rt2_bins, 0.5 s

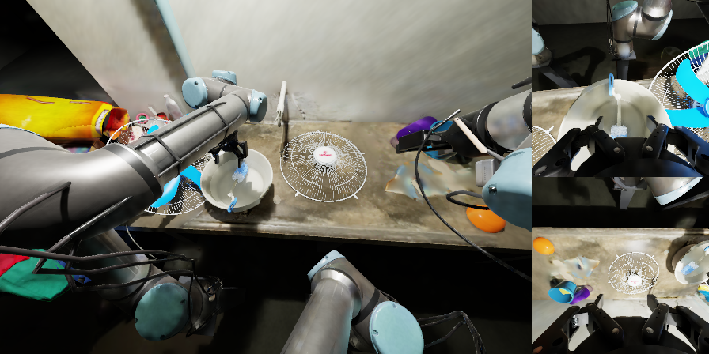R 369 -322 420, 47 2 -88, 0 100 2, 88. L 469 202 182, -50 7 -87, 12 99 1, 87. Camera 71 -1 772, 51 8 -86, 7 -100 -5

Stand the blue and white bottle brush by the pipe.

0 128 128 128 128 128 128 0 128 125 118 130 136 128 0
